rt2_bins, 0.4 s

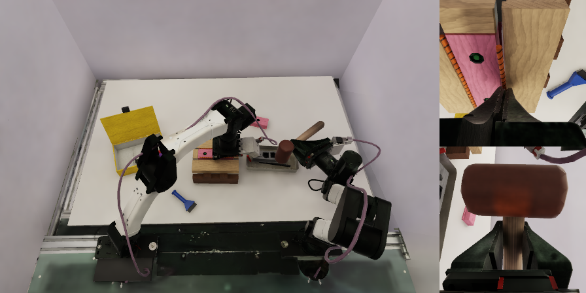R 299 -264 167, 84 54 -8, 8 3 100, 25. L 290 3 105, 0 0 -100, -100 2 0, 3. Camera -177 -4 944, 52 0 -85, -1 -100 0

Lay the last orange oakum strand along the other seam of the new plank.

0 128 128 128 128 128 128 253 128 127 128 128 128 128 255
